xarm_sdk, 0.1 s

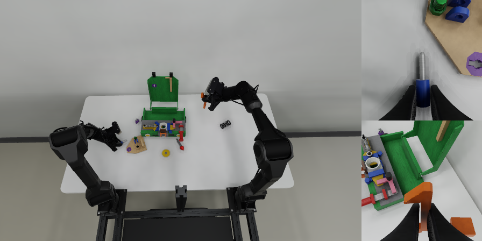R 411 -137 270, 37 60 -71, 90 -42 11, 7. L 297 322 14, 11 -37 -92, -86 -50 10, 12. Camera -126 -9 991, 50 -1 -87, -2 -100 1
right.set_servo_cartesian([411.5, -136.9, 269.7, 170.8, -44.4, 71.5])
right.set_gripper_position(63)
left.set_servo_cartesian([296.9, 322.5, 13.6, 173.8, -21.8, -57.8])
left.set_gripper_position(102)

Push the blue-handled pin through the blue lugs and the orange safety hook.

right.set_servo_cartesian([411.5, -136.9, 269.8, 170.8, -44.4, 71.4])
right.set_gripper_position(0)
left.set_servo_cartesian([296.8, 322.4, 13.6, 173.8, -21.8, -57.5])
left.set_gripper_position(190)
